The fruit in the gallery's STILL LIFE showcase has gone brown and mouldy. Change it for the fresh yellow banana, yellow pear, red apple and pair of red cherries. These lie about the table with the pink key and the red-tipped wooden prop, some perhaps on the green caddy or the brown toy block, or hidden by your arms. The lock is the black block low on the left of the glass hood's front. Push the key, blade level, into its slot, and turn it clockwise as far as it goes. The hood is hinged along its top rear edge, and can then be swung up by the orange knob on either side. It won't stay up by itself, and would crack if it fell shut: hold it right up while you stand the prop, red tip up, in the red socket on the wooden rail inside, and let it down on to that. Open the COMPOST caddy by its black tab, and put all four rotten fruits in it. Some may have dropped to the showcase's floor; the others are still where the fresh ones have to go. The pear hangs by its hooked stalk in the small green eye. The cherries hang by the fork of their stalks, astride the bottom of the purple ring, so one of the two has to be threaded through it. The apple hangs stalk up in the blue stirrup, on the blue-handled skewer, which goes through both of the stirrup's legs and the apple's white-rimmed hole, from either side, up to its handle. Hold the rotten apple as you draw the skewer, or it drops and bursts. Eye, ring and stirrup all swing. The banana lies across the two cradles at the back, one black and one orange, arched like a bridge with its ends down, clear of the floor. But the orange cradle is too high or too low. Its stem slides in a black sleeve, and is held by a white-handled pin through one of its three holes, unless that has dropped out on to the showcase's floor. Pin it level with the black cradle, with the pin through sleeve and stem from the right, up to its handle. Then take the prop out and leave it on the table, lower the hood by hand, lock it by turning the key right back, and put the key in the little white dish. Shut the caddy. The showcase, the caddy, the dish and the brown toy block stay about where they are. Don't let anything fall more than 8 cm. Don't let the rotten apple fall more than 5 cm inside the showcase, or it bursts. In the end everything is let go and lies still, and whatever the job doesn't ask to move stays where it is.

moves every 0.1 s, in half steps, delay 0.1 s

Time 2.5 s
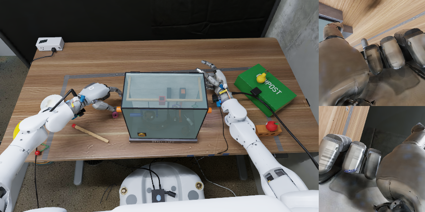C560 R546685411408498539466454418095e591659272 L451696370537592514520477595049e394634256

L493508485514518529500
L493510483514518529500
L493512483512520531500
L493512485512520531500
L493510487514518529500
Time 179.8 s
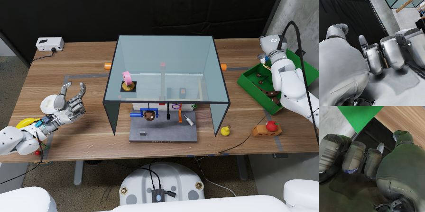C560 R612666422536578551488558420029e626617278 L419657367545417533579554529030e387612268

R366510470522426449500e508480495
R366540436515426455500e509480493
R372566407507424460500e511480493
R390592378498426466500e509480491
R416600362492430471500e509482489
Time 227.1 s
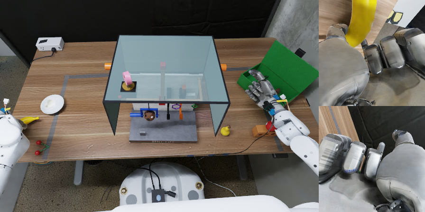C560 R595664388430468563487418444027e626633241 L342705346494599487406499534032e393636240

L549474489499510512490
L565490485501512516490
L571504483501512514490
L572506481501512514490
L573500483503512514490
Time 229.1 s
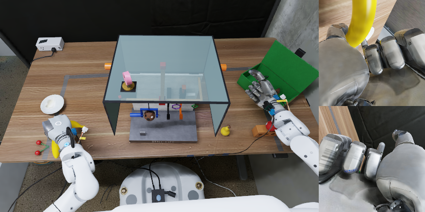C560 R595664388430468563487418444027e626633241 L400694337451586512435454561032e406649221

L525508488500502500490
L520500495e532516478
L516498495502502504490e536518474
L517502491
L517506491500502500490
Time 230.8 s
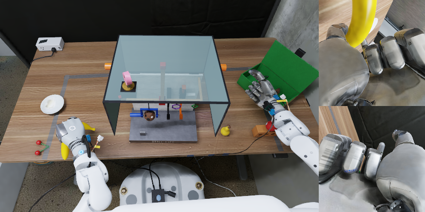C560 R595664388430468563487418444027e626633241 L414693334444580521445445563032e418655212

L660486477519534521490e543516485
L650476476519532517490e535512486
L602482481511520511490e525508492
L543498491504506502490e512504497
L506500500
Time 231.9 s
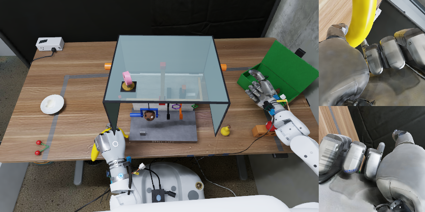C560 R595664388430468563487418444027e626633241 L453688328441563550476427564032e428658208

L540496499506510504490e523502486
L558492498510514507490e529504484
L573502489508518507490
L547506491504512504490
L544500499508512507490
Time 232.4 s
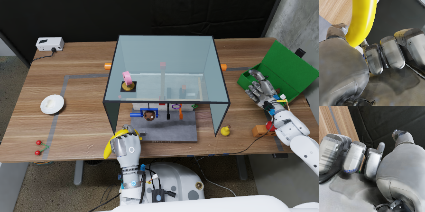C560 R595664388430468563487418444027e626633241 L467688327445557561487422562032e432659207

L560494500512518507490e522506498
L574496499512522507490e524506496
L542502495506510504490
L544506497506512504490
L562500500510518505490
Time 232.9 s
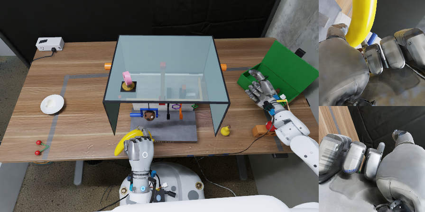C560 R595664388430468563487418444027e626633241 L480686327451548573500417555032e436660208

L570498503512522507490
L568498507514522507490e515510515
L568498509516524507490e517510515
L562502506512520505490
L564500506512520505490
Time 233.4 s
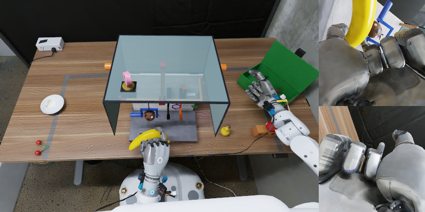C560 R595664388430468563487418444027e626633241 L498686327465537586515411544032e438662212

L566500509514522505490
L557500510512520505490
L533498510508512503490e513506511
L528496508506510500490e516504505
L528502502504508500490
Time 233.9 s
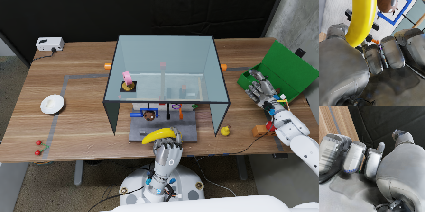C560 R595664388430468563487418444027e626633241 L510686328477528593523408533032e440664218

L530504500506510502490
L524502504506508502490
L518500505504506502490
L518500503502506500490
L516500503504506500490
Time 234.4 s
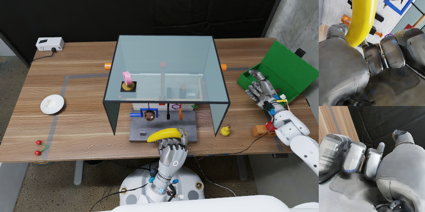C560 R595664388430468563487418444027e626633241 L516686328484524596527408528032e442665220

L516500503504506500490e512502501
L514500505502504500490e512502499
L508502503
L506502498
L502502498
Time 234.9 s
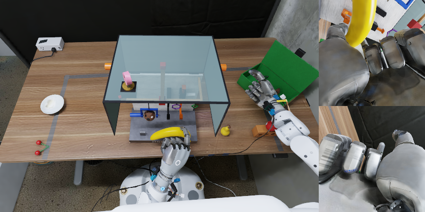C560 R595664388430468563487418444027e626633241 L519686329486522597528407525032e443666221

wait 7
L502502502506502502490
L504502504512500503490
L502498522510500501490
L503492538
L501486546
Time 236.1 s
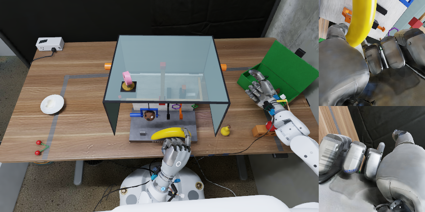C560 R595664388430468563487418444027e626633241 L520687331488518598529406520032e446666224

L499486548e509504519
L497486548e509504519
L499484544
L501482542
L497478544
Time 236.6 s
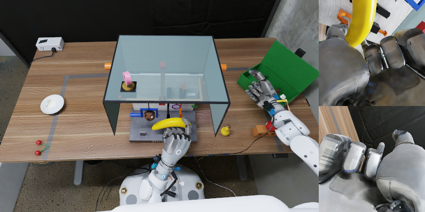C560 R595664388430468563487418444027e626633241 L520685341488518598529407520032e447667229

L497480544
L497484548
L494490550
L497498544
L498502530
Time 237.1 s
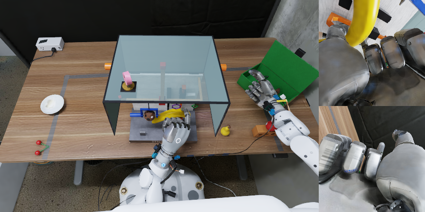C560 R595664388430468563487418444027e626633241 L520682350488516598529406519032e448668235

L498508524
L499512520
L499516518
L499518514
L499522510
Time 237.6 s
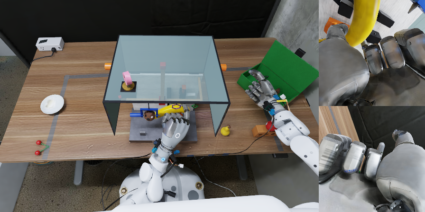C560 R595663388430468563487418444027e626633241 L520683355487515598528406518032e450668239

L502526506
L502526504
L504522500
L502508500
L502506498
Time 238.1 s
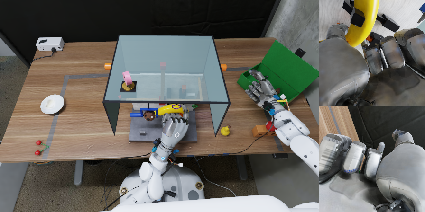C560 R595664388430468563487418444027e626633241 L519686356487516598528406519032e452668240

L502504498
L502504498
L502504498
L502504498
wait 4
L500500500500500502517
L500500500500500502517
L500500500500500500514
L494496504
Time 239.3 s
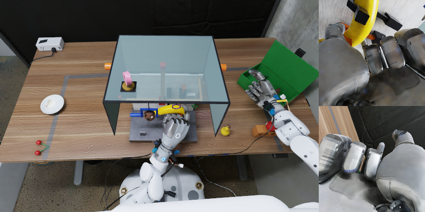C560 R595664388430468563487418444027e626633241 L520687355488517598529406520043e452668240

L494498504
L496498504
L498498502
hold
hold
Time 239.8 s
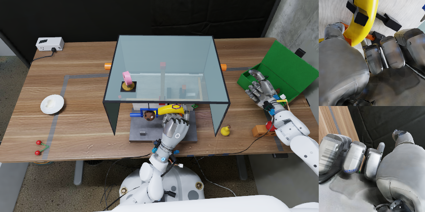C560 R595663388430468563487418444027e626632241 L520687355487517598529406520043e452668240

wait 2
R487502483498500498540 L497488486
R472502468498498496540 L492476471
R457506453500498494522 L491476461
R454510445501498492508 L493482459
R463510453 L496490470
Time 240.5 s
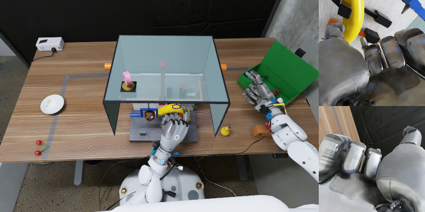C560 R588663380427471562484419443070e627631237 L518681350486516598529406520043e447667235

R484508477 L492488467
R498504494 L489482463496500500500
L473482454485500491500
L459488449477500484500
L450490444471500484500
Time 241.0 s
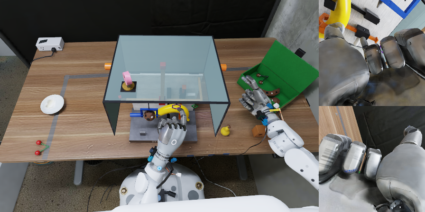C560 R585664377427472562484419444070e627631234 L514677343487523596524406526043e440666227

L446490442469500484500
L465492457481500489500
L465494459481500489500
L453492457471500484500
L466490468481502491500
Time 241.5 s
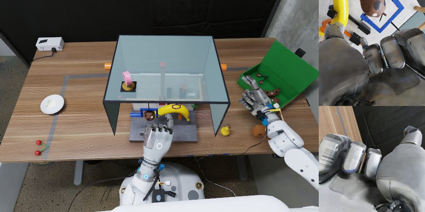C560 R586664377427471562484419444070e626631234 L501673333490548587508413549043e425658214

L468494468481504491500
L454496469473502482500
L444486468471502480500
L448492468469504480500
L450492474469506480500
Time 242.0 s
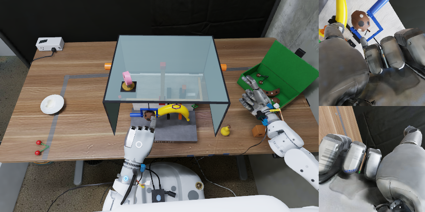C560 R586664377427471562484419444070e626631234 L490671328499565576497424565043e411648209

L451494481471506480500
L453494485473506480500
L457500487471508478500
L461502487471508478500
L465504485473508480500
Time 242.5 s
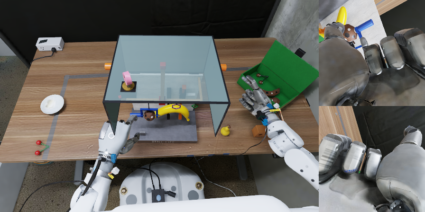C560 R586664377427471562484419444070e626631234 L475669328520581555482448584043e392627212

L469510484473508478500
L471518480470510476500e498448450
L469530486468508474500e515486431
L456526501472502470500
L463510519480502469500
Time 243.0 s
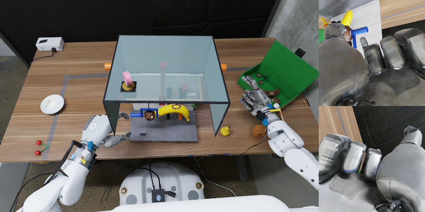C560 R586664377427471562484419444070e626631234 L469669327541584535480471594043e387613211

L470502528484504469500
L480498531486508469500
L484494533490508469500
L488498531492508469500e502532532
L490498529492510467500e504540534
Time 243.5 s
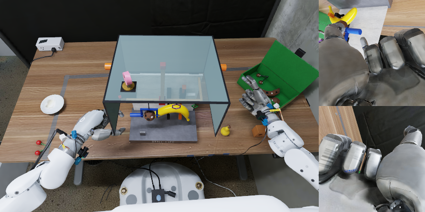C560 R586664377427471562484419444070e626631234 L464671332567572519480492598043e387616213

L487492535496508466500
L487490537498506468500
L491492535498508468500
L491490535500508466500e526570536
L491490537503506464500e536578533
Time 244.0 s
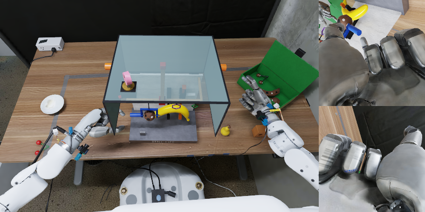C560 R586664377427471562484419444070e626631234 L464673335589546505490507599043e391629222

L493488538503504462500
L496494534501504464500
L496496532502502466500
L498494524504500478500
L502496522502502478500
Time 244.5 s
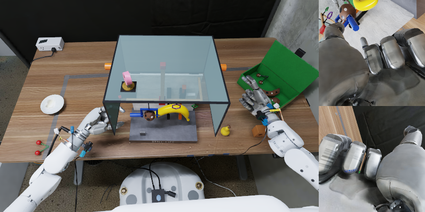C560 R586664377427471562484419444070e626631234 L463674339598520501497510599043e399644229

L505498516500506470500
L507506515500504476500
L503498516503498490500
L499492512
L500496504
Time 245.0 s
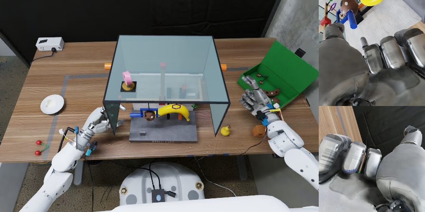C560 R586664377427471562484419444070e626631234 L464675342600504499501510599043e406651235

hold
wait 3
R479508479500500496500e495504484
R442514438503498490500e485512457
R429514425504496494500e484512449
R459512455e490506469
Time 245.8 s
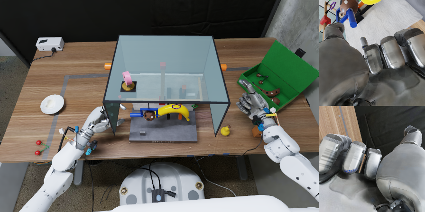C560 R577665369425473561480422441070e625632229 L464674342600504499500510600043e406651235

R489506487
hold
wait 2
R479502480500500496500
R463506459502500494500
R450514444502498496500
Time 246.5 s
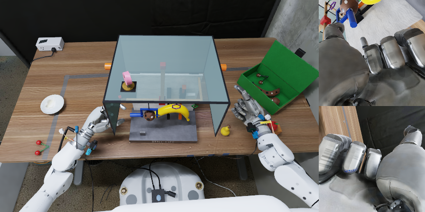C560 R574665365425474561479423440070e624633225 L464674342600504499500510600043e406651235

R448520442500498496500
R448518444500498496500
R448514444500498496500
R448514442500500496500
R448514442502500496500
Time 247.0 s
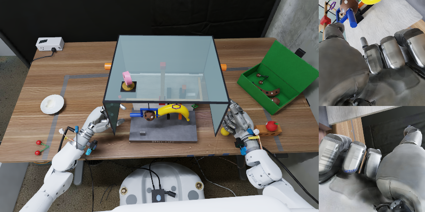C560 R561668351423477559475425438070e621634218 L464674342600504499500510600043e406651235

R468512464
R468512466498498500500
R459508455502498496500
R448514442502498496500
R468512464
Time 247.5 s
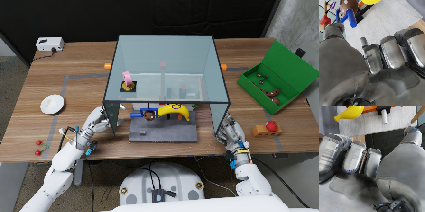C560 R550670339421478557473428436070e616636212 L464674342600504499500510600043e406651235

R468510466498500498500
R457508457502500494500
R446512446502498496500
R468512468
R466512474498498498500
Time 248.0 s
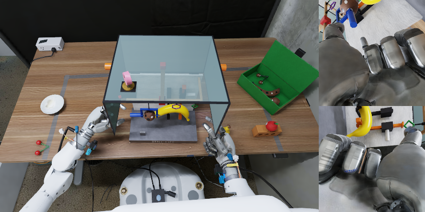C560 R540672329420480557471430435070e610638206 L464674342600504499500510600043e406651235

R450510468502498494500
R435514461502498494500
R431514479502498496500
R428514497504498496500
R427510507504498494500
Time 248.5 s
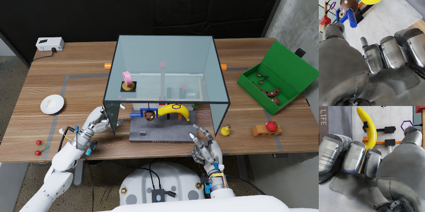C560 R527674323418483555469434432070e604643203 L464674342600504499500510600043e406651235

R455506507
R457504517504498498500
R444508528506496496500
R438508532504496496500
R458502523
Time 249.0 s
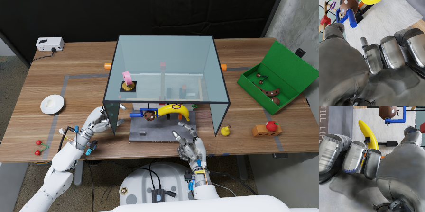C560 R512677328416484552467438429070e594652207 L464674342600504499500510600043e406651235

R466500522504498498500
R467504520
R469504520502498496500
R473504516
R479502513502498498500
